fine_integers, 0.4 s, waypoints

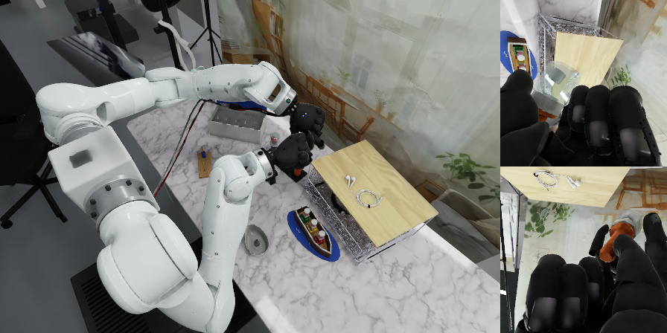R 477 -120 372, 76 36 -54, -64 57 -52, 15, tips 6 -128 191, 20 -143 182, 11 -119 114, 15 -111 103, 21 -115 96. L 543 -89 330, 13 -3 -99, 60 -80 10, 56, tips -45 121 204, -36 184 204, -11 118 119, -7 114 105, 2 117 92. Camera 42 -428 964, 37 47 -80, 79 -61 0
47747,-12009,37248,-11326,18266,-1270,1484,623,-12850,19062,1983,-14345,18243,1062,-11911,11356,1492,-11085,10298,2080,-11464,9614,54263,-8867,32954,29082,9770,1840,5647,-4547,12083,20423,-3608,18416,20382,-1117,11803,11894,-717,11439,10525,197,11720,9214

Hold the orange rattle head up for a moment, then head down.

47767,-12021,37375,-11319,18225,-1308,0,609,-12832,19074,1982,-14355,18254,1059,-11912,11353,1469,-11096,10278,2074,-11468,9608,54646,-8443,33803,29061,9862,1819,6186,-4737,11962,20417,-3749,18579,20380,-1118,11804,11892,-719,11440,10522,188,11730,9201
